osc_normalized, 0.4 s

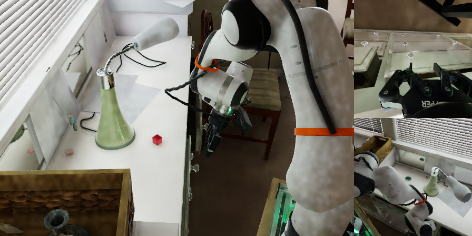R 367 -332 -72, 20 31 -93, -38 90 22, 63. Camera 117 539 785, 31 -72 -62, -92 -39 0

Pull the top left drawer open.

[0.007, -0.027, -0.093, 0.000, -0.005, 0.003, -0.43]
